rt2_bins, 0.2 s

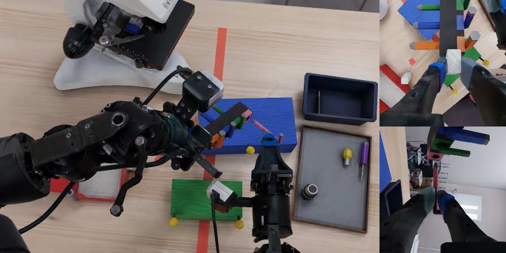R 291 -92 183, 100 6 -7, 7 10 99, 5. L 266 20 226, 29 -39 -87, -63 -76 13, 14. Camera 37 13 890, 35 3 -94, 9 -100 0

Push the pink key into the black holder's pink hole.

0 129 131 127 129 129 128 255 128 128 128 128 128 128 255
